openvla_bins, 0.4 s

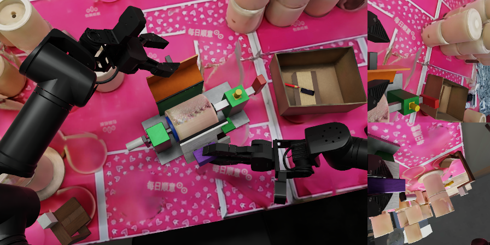R 68 89 852, -97 -1 24, -19 -59 -79, 24. L -37 -180 814, 64 -13 76, 45 87 -23, 64. Camera 1021, 0 -25 -97

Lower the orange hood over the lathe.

128 128 128 128 128 128 0 127 130 130 131 134 126 153
